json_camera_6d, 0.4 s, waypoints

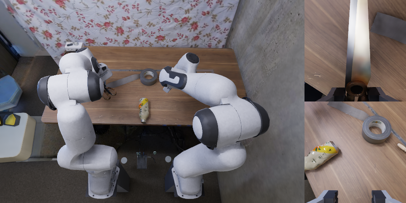R 117 -114 1113, -26 33 91, 56 -71 42, 37. L -335 -99 1222, 23 68 70, 71 -61 36, 23. Camera 1163, 1 -50 -87
{"right": {"position": [0.117, -0.114, 1.113], "rotation": [-0.783, -0.622, -0.002, 0.564, -0.712, 0.418], "gripper": 0.037}, "left": {"position": [-0.335, -0.099, 1.222], "rotation": [-0.670, -0.409, 0.620, 0.706, -0.608, 0.363], "gripper": 0.023}}

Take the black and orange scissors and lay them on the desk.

{"right": {"position": [0.074, -0.137, 1.157], "rotation": [-0.888, -0.386, -0.251, 0.230, -0.844, 0.484], "gripper": 0.037}, "left": {"position": [-0.190, -0.105, 1.223], "rotation": [-0.903, -0.078, 0.422, 0.295, -0.828, 0.478], "gripper": 0.011}}
